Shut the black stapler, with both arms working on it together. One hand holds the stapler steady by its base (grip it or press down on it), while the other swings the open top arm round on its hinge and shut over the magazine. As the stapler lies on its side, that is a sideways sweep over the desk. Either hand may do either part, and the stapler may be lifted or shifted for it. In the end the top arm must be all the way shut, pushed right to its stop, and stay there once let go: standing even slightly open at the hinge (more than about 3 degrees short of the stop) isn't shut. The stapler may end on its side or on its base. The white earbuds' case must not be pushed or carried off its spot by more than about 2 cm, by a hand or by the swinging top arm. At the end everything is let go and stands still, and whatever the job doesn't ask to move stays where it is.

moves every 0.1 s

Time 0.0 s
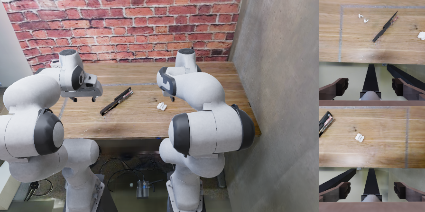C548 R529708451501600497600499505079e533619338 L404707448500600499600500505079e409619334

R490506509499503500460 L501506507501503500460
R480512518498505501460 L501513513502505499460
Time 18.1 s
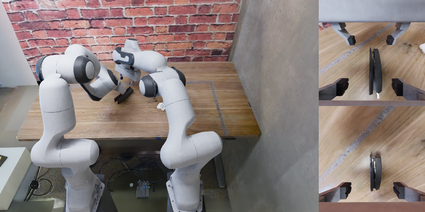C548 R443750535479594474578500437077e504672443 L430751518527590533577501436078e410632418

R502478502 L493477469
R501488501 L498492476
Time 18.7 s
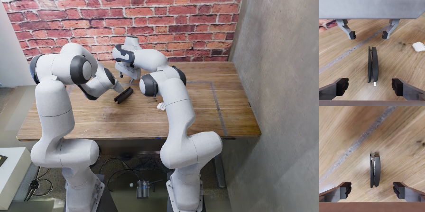C548 R444748535479594474578500437077e504671443 L428747514526591533577501436078e410628413

R500493501 L502502491
R500493501 L502502491
R500493501 L502502491
R500493501 L502502491
R500493502 L502502491
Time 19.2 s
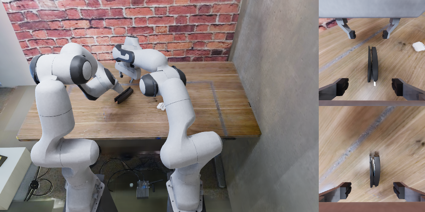C548 R444747535479594473578499437077e504671443 L428747513526591532577500437078e410628413

R499494502 L502501492
R499496502 L502499494
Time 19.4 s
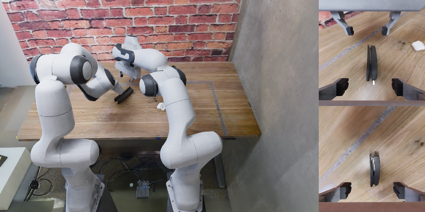C548 R444746535479594473578499437077e504671443 L428748512526591531577500437078e410628412

R499498501 L501498496
L500497498
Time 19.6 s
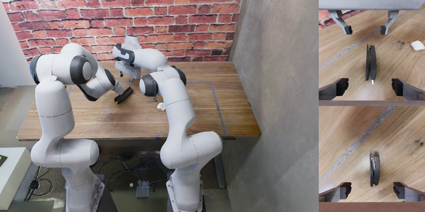C548 R444746535479594473578499437077e504671443 L429748511526591531577500437078e410628412

hold
hold
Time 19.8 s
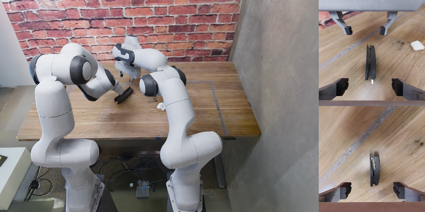C548 R444746535479594473578499437077e504671443 L429747511526591531578500437078e410627411

hold
hold
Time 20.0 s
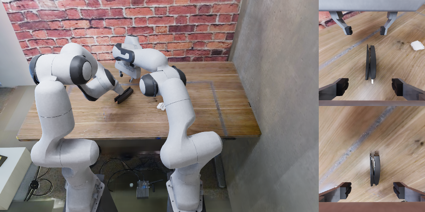C548 R443746535479594473577500437077e504671443 L428747511526591531578500437078e410627411

hold
hold
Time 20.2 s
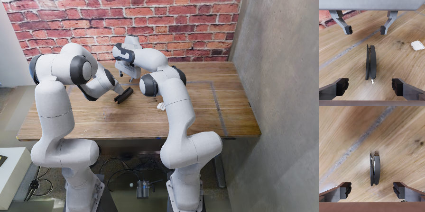C548 R444746535478594473577500437077e504671443 L428747511526591531578500437078e410627411

hold
hold
